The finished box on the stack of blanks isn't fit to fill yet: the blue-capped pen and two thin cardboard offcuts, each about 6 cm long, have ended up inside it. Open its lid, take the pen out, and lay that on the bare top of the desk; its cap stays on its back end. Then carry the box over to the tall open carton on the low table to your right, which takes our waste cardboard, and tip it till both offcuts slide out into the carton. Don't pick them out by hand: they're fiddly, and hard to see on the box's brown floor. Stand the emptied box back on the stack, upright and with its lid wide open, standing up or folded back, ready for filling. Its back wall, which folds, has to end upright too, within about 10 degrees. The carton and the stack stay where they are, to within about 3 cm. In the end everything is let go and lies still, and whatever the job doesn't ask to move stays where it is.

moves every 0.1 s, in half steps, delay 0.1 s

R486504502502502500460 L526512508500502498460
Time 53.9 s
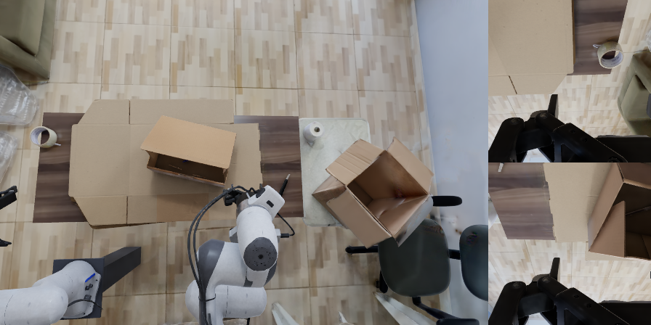C579 R521721265501588547400502498087e505675115 L338719262497588548400497499087e355675112

R473508507502504500460 L553526513497506496460
R461512509504506501460 L579536521497508494460
R463508510504506501460 L573530522499506494460
R462508513506506501464 L577530524499506492460
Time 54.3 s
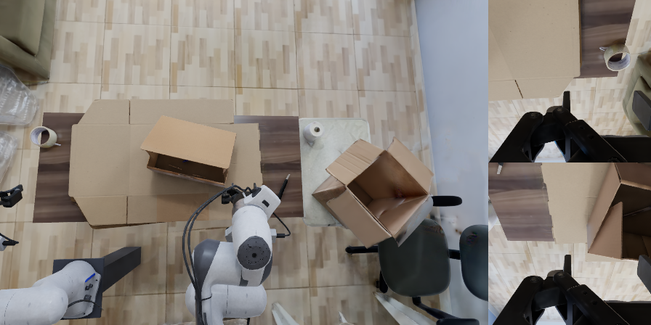C579 R518722265503589546400503500058e504674116 L345723263499589546400498503055e353674114

R458508513509506503473 L581532525501506492460
R452510514509506503482 L592536527500506490460
R461508511509504503491 L575528522499504492463
R459508511509506503500 L577530524499504492473
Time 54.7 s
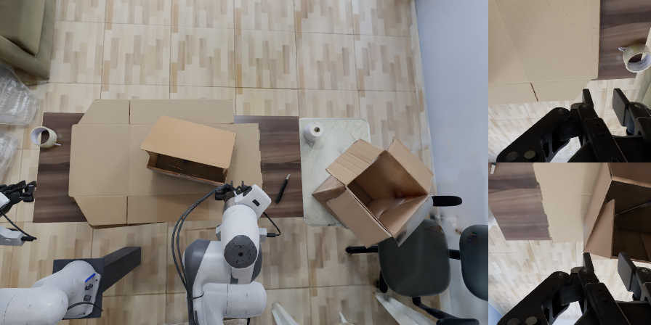C579 R512723266504588548400503503030e503674116 L355729266503589545400500507017e351671117

R457508511509506503500 L581530525499504492482
R451510512509506503500 L592536527498506490492
R461508509507504503500 L575530522499504492500
R459510509507506503500 L577532524499504492500
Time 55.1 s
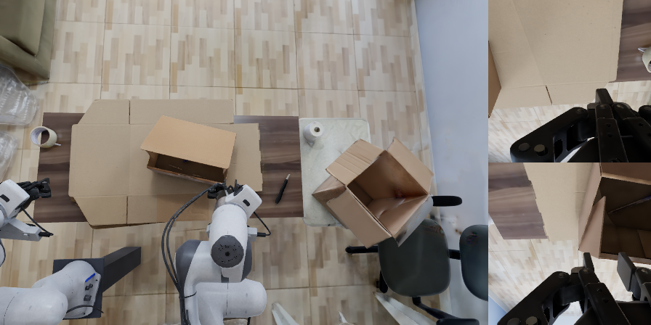C579 R507725267506587549400503506030e503674116 L365733269507590544401503510000e348666122

R457510511509506503500 L583532525499504492500
R452512514509506503500 L593536525498506490500
R461510511507504503500 L576530520499504492500
R461510511507506503500 L579532521499504492500
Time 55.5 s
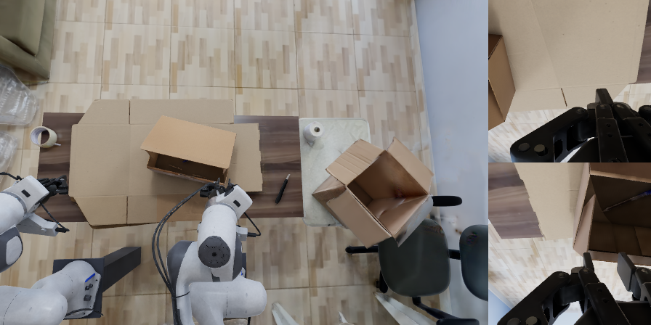C579 R502726268507586551400503509030e502674116 L373738271510590543401505513000e347662127

R458510513507506505500 L583532523498504490500
R452512514509506505500 L593536525496506490500
R462510513507504503500 L577526522497504492500
R459512511507504503500 L579526525497504492500
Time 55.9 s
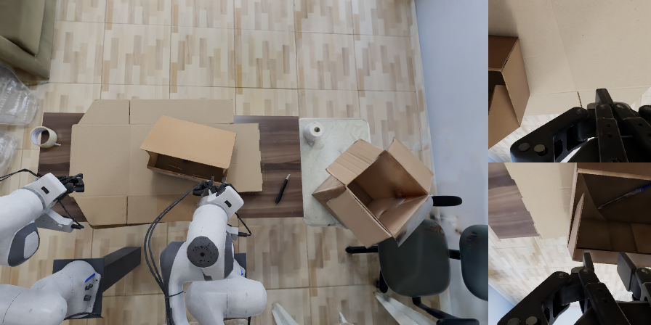C579 R497728270509585553401502512030e501674116 L383743273514590542402507517000e346658135

R458512513507506503500 L586526528496504490500
R452514514507506503500 L596530531496506490500
R461510511505504503500 L579524525496504490500
R462514513505504503500 L584526527497504492500
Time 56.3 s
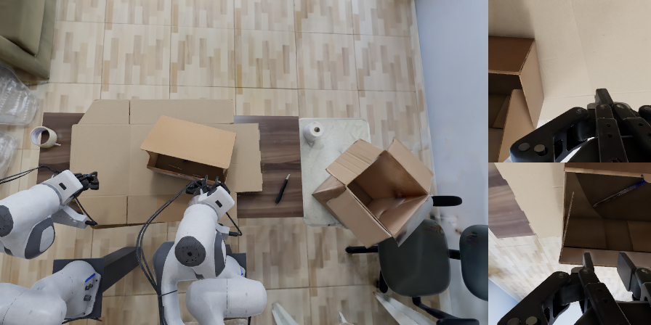C579 R492729271510584554401503515030e500673117 L393748275517590540403510520000e347653144

R460516517507506505500 L588528528496504490500
R455518520507506505500 L600532530498504490500
R464516516505504503500 L581524525499502492500
R471522519505504503500 L585528524497502492500
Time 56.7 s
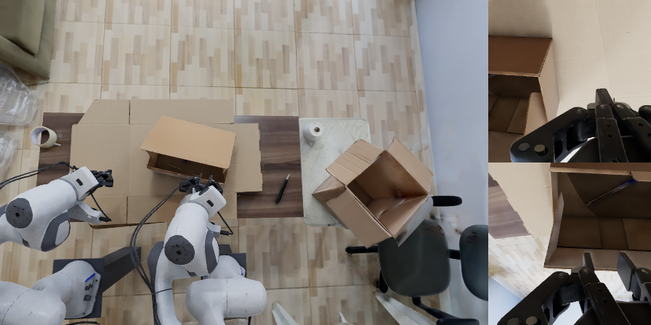C579 R486732273512582555402502518030e498671120 L405753278521590538404513524000e350650155

R476524524505504503500 L589528524497502492500
R476530528505504503500 L601530524496504490500
R486524525 L584522518499502492500
R494526527 L586524518499502492500
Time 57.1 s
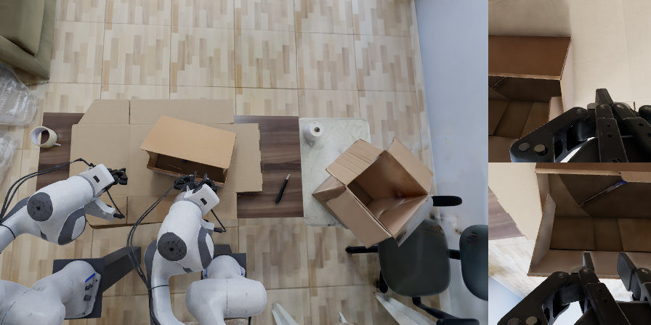C579 R483735275512582556402501519030e496668123 L415758280524590536405515526000e354648165

R499528533 L592526517499500492500
R502532536 L602528517497500492500
R503526528 L585520514497500492500
R505528530 L586522516499500494500
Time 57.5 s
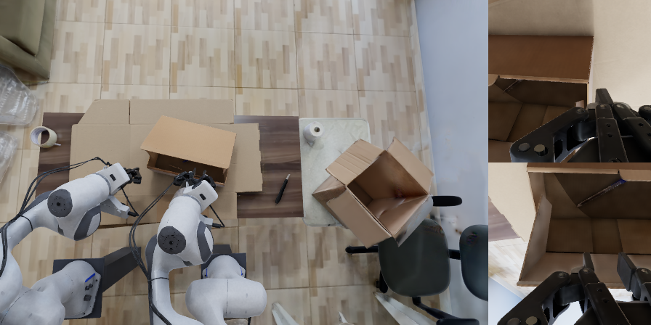C579 R482740278512582556402500519030e494664128 L426762281526590535405517528000e359648174

R505526530 L584522516499500494500
R505526530 L584522514
R507524527 L576520516499500494500
R506518523 L560514516
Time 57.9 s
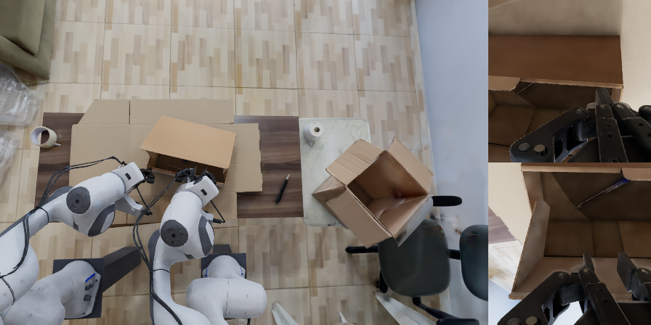C579 R483744281511582556402500520030e493661134 L436766282528590534406518529000e363649181

R506516521 L539516514
R506514521 L524518510
R506514521 L515518508
R506512521 L513518504
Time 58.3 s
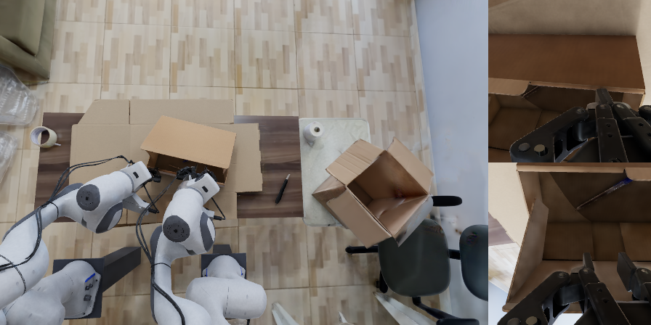C579 R483746283511582556402499520030e492659137 L439769283529590533406519529000e365649185

R506512521 L513516504
R506510521 L511514502
R506508521 L510514500
R505506519 L508516499
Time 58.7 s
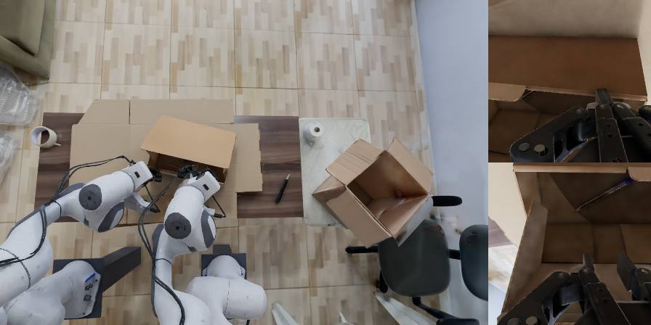C579 R483749285511582556402499520030e491657141 L439771284529590534406520528000e366650187

R505502517 L508516497
R505498515 L508516497
R502494514 L507516495
R502492512 L507516495
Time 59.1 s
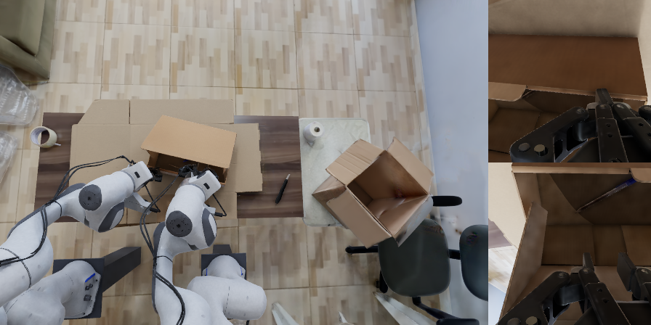C579 R484750285511582556402499520030e490657143 L439771284529589534406520528000e366650188

R502492512 L507516495
R502494510 L507516495
R501496508 L507516495
R501498504 L507516495
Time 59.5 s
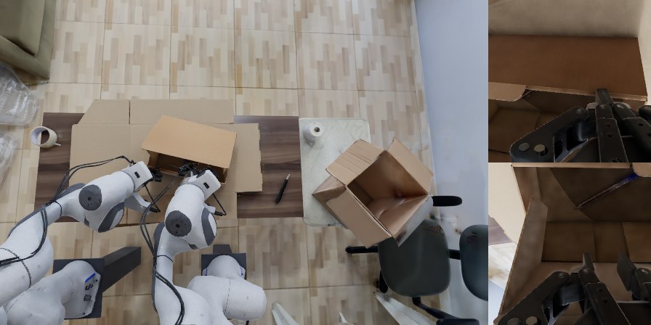C579 R484749287511581557402500520030e489657143 L439771284529589534406520528000e366650188

L507516495
L507516495
L507516495
L507516495
R502474514506502499500 L507516495
R507448529510502498500 L507516495
